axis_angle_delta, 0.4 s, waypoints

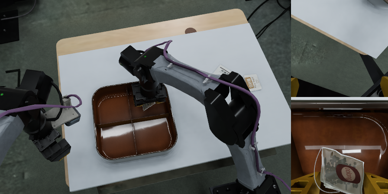R 347 -76 46, -1 1 -100, -3 -100 -1, 45. L 250 223 148, -1 1 -100, -87 -49 0, 92. Camera -3 8 852, 41 -9 -91, -21 -98 0

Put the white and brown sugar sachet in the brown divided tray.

right position: 0.2 0.2 -1.2; rotation: -0.99 -0.11 -0.04 1.2; gripper: 5.6
left position: -0.1 0.0 -0.1; rotation: -0.93 0.06 0.36 0.4; gripper: 9.3
